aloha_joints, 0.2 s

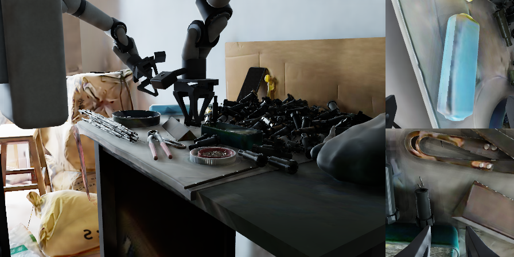R joints -67 35 -92 -100 -44 -29 -55, 322 -50 58, -1 -1 -100, -14 99 -1, 28. L joints -37 58 -36 -60 53 37 -64, 471 383 88, 30 -68 -67, -34 -73 59, 89. Camera -178 -750 210, 57 80 -20, 82 -58 0
[-0.646, 1.015, -0.634, -1.046, 0.923, 0.653, -1.120, 0.99, -1.178, 0.607, -1.600, -1.749, -0.764, -0.498, -0.962, 0.31]

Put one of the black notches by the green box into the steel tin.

[-0.646, 1.015, -0.634, -1.046, 0.923, 0.653, -1.120, 0.99, -1.189, 0.644, -1.612, -1.761, -0.798, -0.514, -0.925, 0.32]
